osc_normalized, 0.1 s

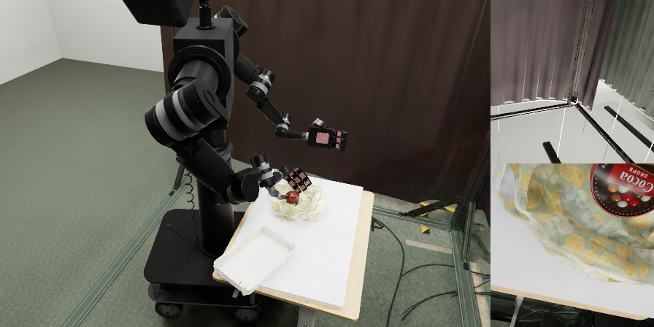R 418 47 83, -14 26 -96, 88 47 0, 80, tips -29 90 163, -6 172 196, -11 197 172, -8 217 144. L 610 337 278, 44 -13 89, -58 71 39, 80, tips -26 -97 160, -6 -180 187, -13 -203 162, -12 -221 133. Base. Camera 289 -1392 1244, -6 82 -56, 100 7 0

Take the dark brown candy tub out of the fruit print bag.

[0.000, 0.000, 0.000, 0.000, 0.000, 0.000, -0.36, 0.000, 0.000, 0.000, 0.000, 0.000, 0.000, 0.000, 0.000, 0.000, 0.000, 0.000, 0.000, 0.000, 0.000, 0.000, 0.000, 0.000, 0.000, -0.31, 0.000, 0.000, 0.000, 0.000, 0.000, 0.000, 0.000, 0.000, 0.000, 0.000, 0.000, 0.000, 0.000, 0.000, 0.000]
